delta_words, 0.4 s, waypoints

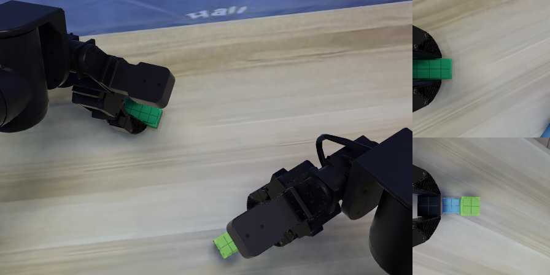R 85 889 44, -28 94 -16, -53 -1 85, 31. L -106 951 223, 31 95 -9, -29 0 -96, 31. Camera 972, 0 98 19, 100 0 0

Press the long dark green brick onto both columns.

R right 2 down 3 near 1 tipaway 0 close 31 L tipaway 0 close 30
